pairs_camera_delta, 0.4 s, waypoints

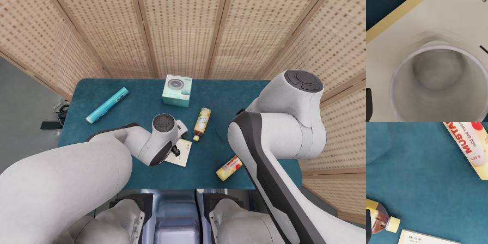R 219 53 580, -3 41 91, 1 91 -41, 85. L -68 124 774, -2 37 93, 62 74 -28, 85. Camera 855, 2 -37 -93

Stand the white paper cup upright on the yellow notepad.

L: position x=+4 y=-24 z=-70 rotation rx=+0.3 ry=+0.9 rz=+1.2 grip=+1
